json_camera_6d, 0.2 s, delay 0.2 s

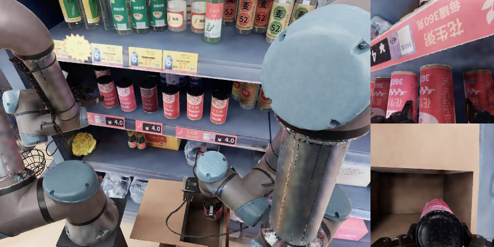R 96 272 844, 11 56 82, 15 -83 54, 65. L -362 -123 1022, 70 -17 70, -67 -49 55, 78. Camera 373, 0 -74 -67
{"right": {"position": [0.096, 0.272, 0.844], "rotation": [-0.983, -0.062, 0.172, 0.147, -0.827, 0.543], "gripper": 0.065}, "left": {"position": [-0.362, -0.123, 1.022], "rotation": [-0.247, 0.853, 0.460, -0.674, -0.492, 0.551], "gripper": 0.078}}

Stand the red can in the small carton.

{"right": {"position": [0.099, 0.293, 0.873], "rotation": [-0.983, -0.061, 0.174, 0.148, -0.826, 0.544], "gripper": 0.024}, "left": {"position": [-0.351, -0.127, 1.033], "rotation": [-0.246, 0.854, 0.459, -0.675, -0.491, 0.551], "gripper": 0.078}}
